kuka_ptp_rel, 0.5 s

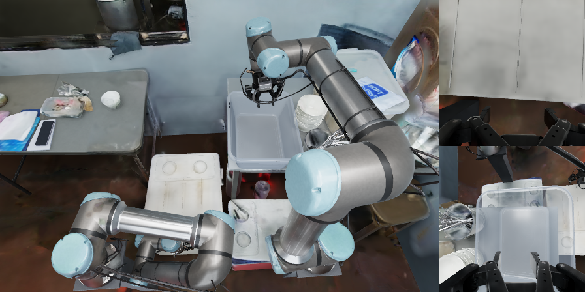R joints 98 -83 86 -87 -101 12, 499 -250 1083, -8 -20 -98, 6 98 -21, 50. L joints -11 7 134 -230 -85 -281, 119 162 391, 10 0 -100, 2 -100 1, 87. Camera -160 -40 1799, 55 -2 -84, -5 -100 -1

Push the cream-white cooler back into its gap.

R: GRIP(50.1)
L: PTP_REL {A1 2.45, A2 0.93, A3 -1.98, A4 0.79, A5 -0.16, A6 2.57}
L: GRIP(87.5)
